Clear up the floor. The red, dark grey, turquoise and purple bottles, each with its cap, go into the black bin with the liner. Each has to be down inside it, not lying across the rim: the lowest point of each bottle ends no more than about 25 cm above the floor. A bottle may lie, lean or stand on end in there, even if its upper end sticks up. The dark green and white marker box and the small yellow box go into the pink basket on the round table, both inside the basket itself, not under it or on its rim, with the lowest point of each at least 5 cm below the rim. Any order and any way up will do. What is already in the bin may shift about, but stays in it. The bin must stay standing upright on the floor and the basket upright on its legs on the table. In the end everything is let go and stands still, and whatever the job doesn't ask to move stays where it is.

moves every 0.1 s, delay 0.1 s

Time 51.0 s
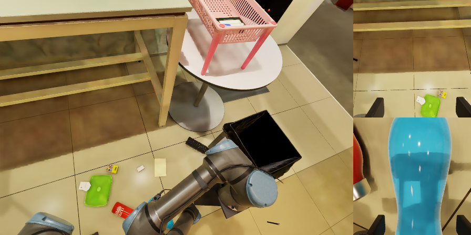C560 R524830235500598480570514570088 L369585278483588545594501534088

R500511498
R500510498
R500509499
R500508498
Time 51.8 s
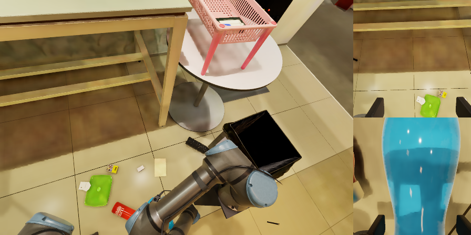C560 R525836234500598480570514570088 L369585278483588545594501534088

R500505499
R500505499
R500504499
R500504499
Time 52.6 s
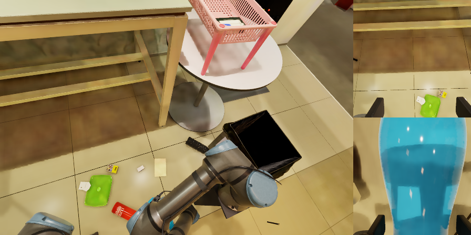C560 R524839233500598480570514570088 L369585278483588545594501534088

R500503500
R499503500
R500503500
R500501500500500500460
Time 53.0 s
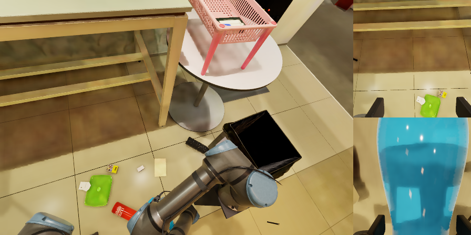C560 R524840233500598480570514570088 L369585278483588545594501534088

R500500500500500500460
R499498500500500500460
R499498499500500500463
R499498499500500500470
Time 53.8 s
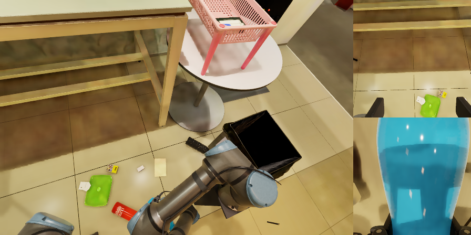C560 R524840233500598480570515570063 L369585278483588545594501534088

R501494501
R500488502
R500473506
R499463510499500500490
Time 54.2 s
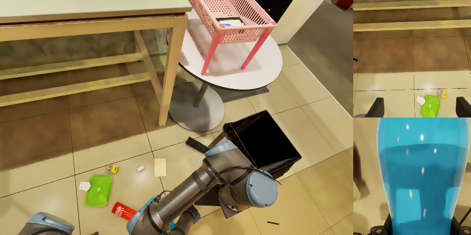C560 R525837234500598481570514570063 L369585278483588545594501534088

R501451521498500499490
R501448530496499499490
R504448540496499499490
R505451543495499499490
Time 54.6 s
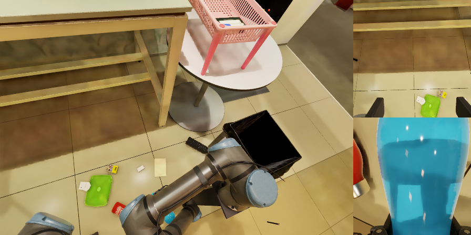C560 R526821242502598478570515570063 L369585278483588545594501534088

R507455547496499499490
R508457549495499499490
R511460550496498499490
R512461551495499499490
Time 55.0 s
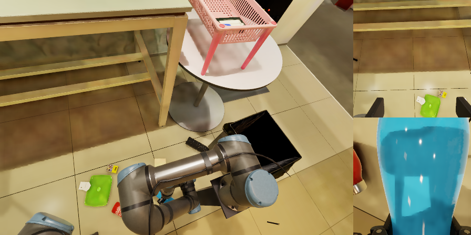C560 R529805259504596473569517570063 L369585278483588545594501534088

R515462550496499499490
R517462551495499499490
R522461548496499499490
R524461547496499499490
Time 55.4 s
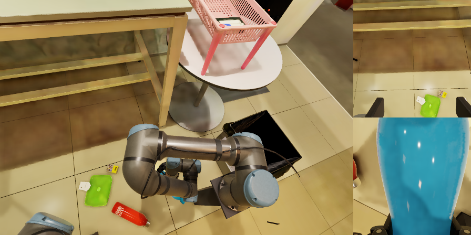C560 R535791278506594468568520570063 L369585278483588545594501534088

R529461544497500499490
R531462543497500500490
R536462539497501500490
R539462536
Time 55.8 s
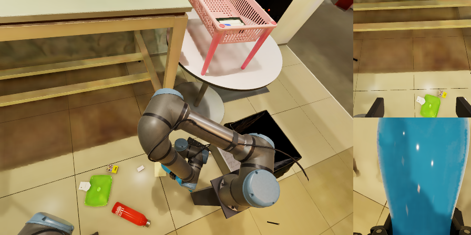C560 R546777293507593463569522569063 L369585278483588545594501534088

R542461532498501500490
R544462529498501501490
R547462526499503501490
R549462523500503501490
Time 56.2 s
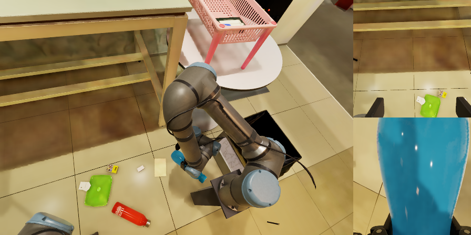C560 R561763305506592460570524567063 L369585278483588545594501534088

R551462519500504501490
R551462516500504501490
R552463512501505501490
R553462510502506501490
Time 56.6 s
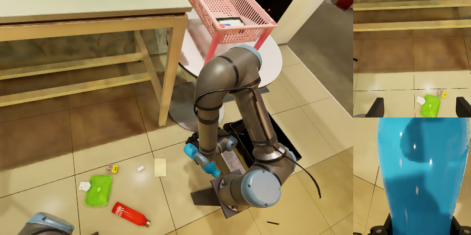C560 R579750311503591460573525564063 L369585278483588545594501534088

R553462507503507502490
R554462505503508502490
R554463501504508502490
R554463500504508501490
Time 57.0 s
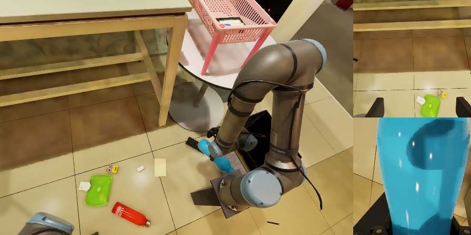C560 R599736313498593462578525558063 L369585278483588545594501534088

R553462497505509501490
R553462496506509502490
R554462493508510502490
R553463491509511502490
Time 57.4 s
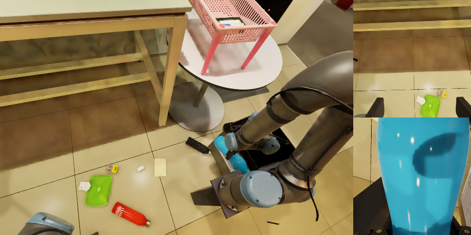C560 R618723312492595468583524550063 L369585278483588545594501534088

R552462488512512502490
R551462486514512503490
R544467485515511503490
R537472485514511503490
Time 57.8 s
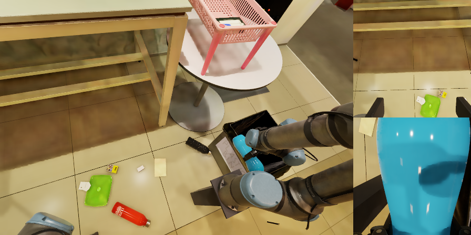C560 R637709307485598484589520541063 L369585278483588545594501534088

R525480488511508503490
R519485491509506502490
R509493497505503501490
R504497499503502500490
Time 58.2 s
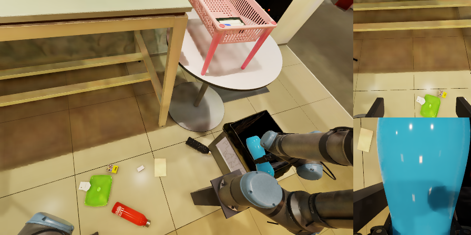C560 R646702303481598499592518534063 L369585278483588545594501534088

hold
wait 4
R502500503
R506502508499500500490
R512505517
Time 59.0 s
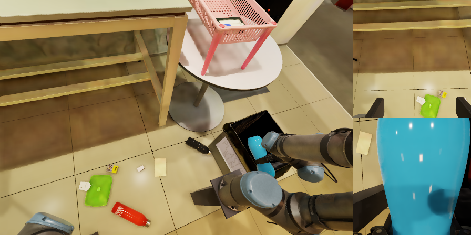C560 R646702303481598501593518533063 L369585278483588545594501534088

R518510525497500501490
R523516533497499501490
R527523539496499501490
R530531543496499501490
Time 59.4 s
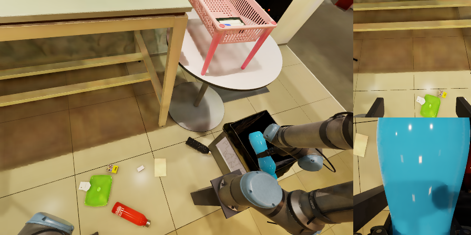C560 R653706313480598498592519533063 L369585278483588545594501534088

R533541547496499502490
R535552548496500502490
R535563547496499502490
R533572544495499502490
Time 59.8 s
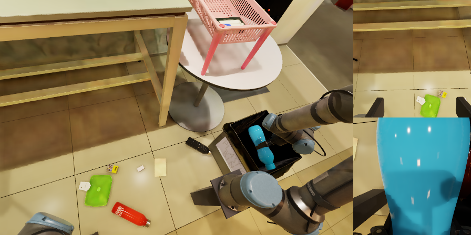C560 R665721330478597493592523533063 L369585278483588545594501534088

R531582540495499502490
R527591533494500502490
R522598526495499502490
R517602518495499502490
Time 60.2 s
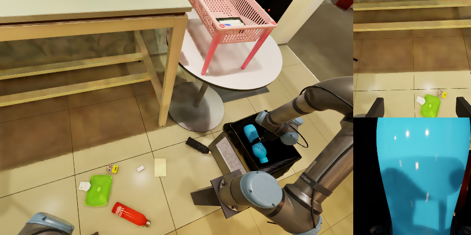C560 R675750345476596487591527532063 L369585278483588545594501534088

R511603509495499502490
R506602502495499502490
R501598495495499502490
R498592489496499502490
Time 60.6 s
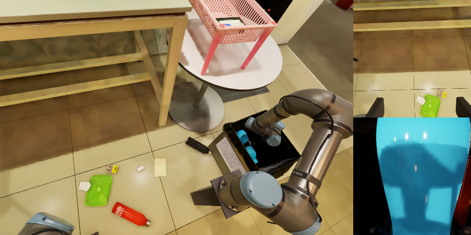C560 R679787349474595481590531531063 L369585278483588545594501534088

R495582485496500501490
R493571483497500501490
R493558484497500501490
R494544487
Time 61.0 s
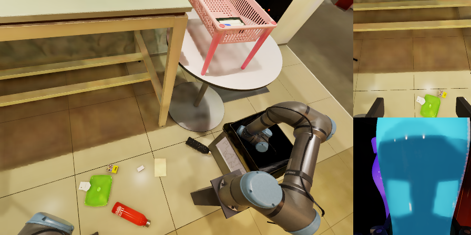C560 R678815344472593477589534530063 L369585278483588545594501534088

R496527490
R497512494
R499503498
hold
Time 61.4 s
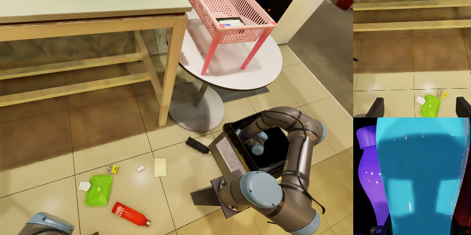C560 R676824341472593476589535530063 L369585278483588545594501534088

R500501499
R500501499
R500501499
R499501498
hold
R500501499
R500502500
R500503500
R500503500
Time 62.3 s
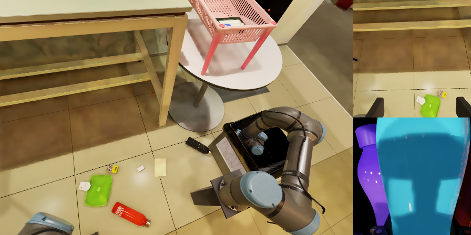C560 R676825341472593476589535530063 L369585278483588545594501534088

R500503501
R500503501
R500503500
R500503500
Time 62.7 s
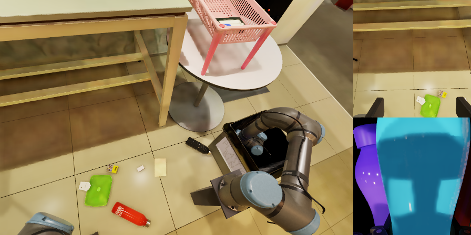C560 R676826341472593476589535530063 L369585278483588545594501534088

R500503500
R500503500
R500503499
R500503500
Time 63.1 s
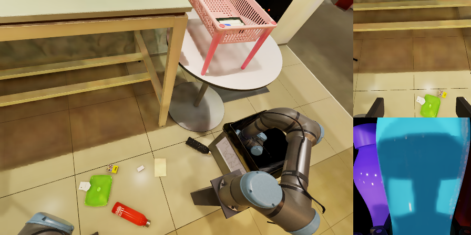C560 R676827341472593476589535530063 L369585278483588545594501534088

R500503500
R500502500
R500502500
R500503500
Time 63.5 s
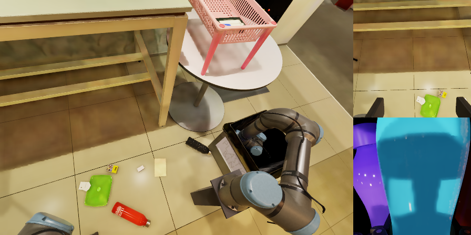C560 R676828341472593476589535530063 L369585278483588545594501534088

R500503500
R499503499
R500502500
R500503500
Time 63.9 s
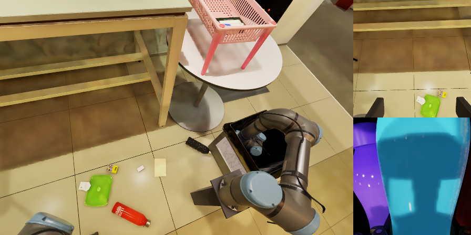C560 R676829341472593476589535530063 L369585278483588545594501534088

R500503501
R500503499
R500503500
R500503500
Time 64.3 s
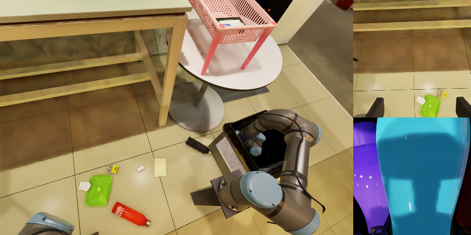C560 R676830341472593476589535530063 L369585278483588545594501534088

R500503500
R500503500
R500503500
R500503500
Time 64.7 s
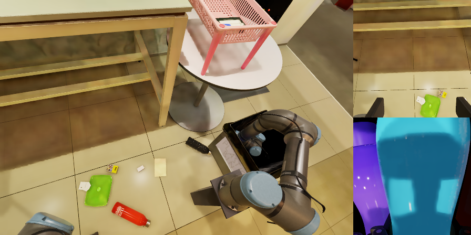C560 R676831341472593476589535530063 L369585278483588545594501534088

R499503499
R500503500
R500503500
R500502501
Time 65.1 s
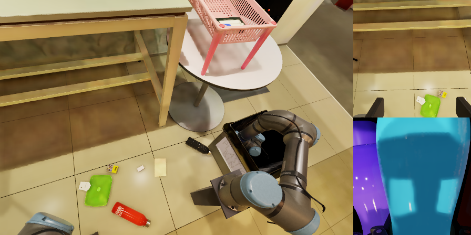C560 R676832341472593476589535530063 L369585278483588545594501534088

R500502499
R500503500
R500503500
R500503500
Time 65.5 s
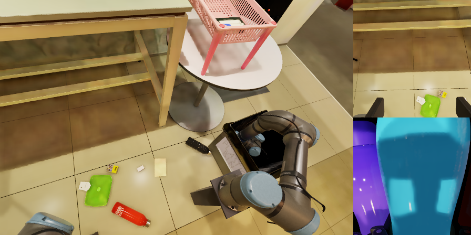C560 R676833341472593476589535530063 L369585278483588545594501534088

R500500500
hold
R500498500
R500498500
R499497500
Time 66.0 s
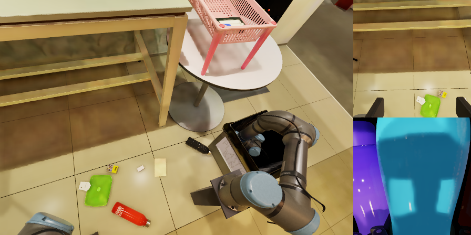C560 R676833341472593476589535530063 L369585278483588545594501534088

R500498501
R500497501500500500519
R501498502500500500519
R501498501500500500519
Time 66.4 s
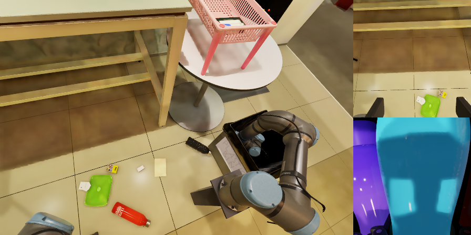C560 R676833341472593476589535530066 L369585278483588545594501534088

R501498502500500500513
R501498502
R501499502
hold
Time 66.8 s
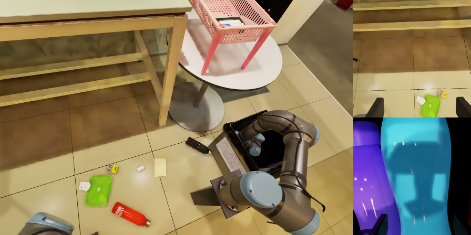C560 R676832341472593476589535530082 L369585278483588545594501534088

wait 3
R500493500
R501486501
R502471502
R504463503501500499500
R503449502502500499500
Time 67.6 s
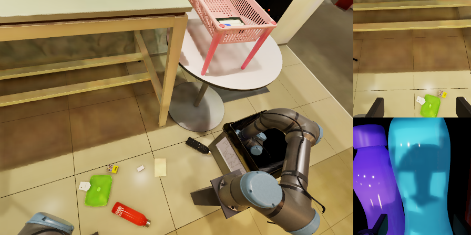C560 R676826342472593475589535530082 L369585278483588545594501534088

R503442503503499499500
R500436502503499499506
R498436501504498499506
R496437501504498499505
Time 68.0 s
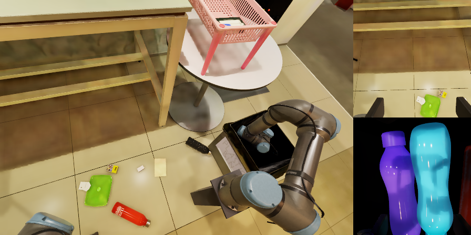C560 R677805342473594478589533532084 L369585278483588545594501534088

R495437501504498499500
R494438503504498498500
R493437503504498498500
R492438505504497498500
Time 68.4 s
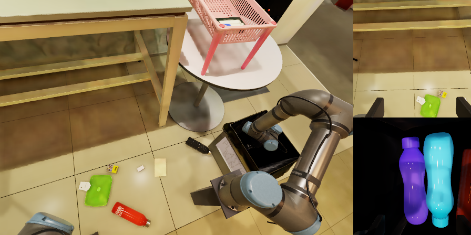C560 R675783342475595482589530535088 L369585278483588545594501534088

R491437505504497498500
R489438505504496498500
R488438505504497498500
R485439505503497498500
